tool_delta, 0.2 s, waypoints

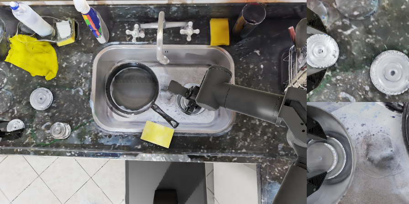R 118 977 125, -6 100 2, 41 0 91, 62. L -612 833 4, 8 98 18, 92 0 -39, 68. Camera 1017, -6 99 13, 100 6 0

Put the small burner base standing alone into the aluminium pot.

R498501505500500500460 L500500500500500500459
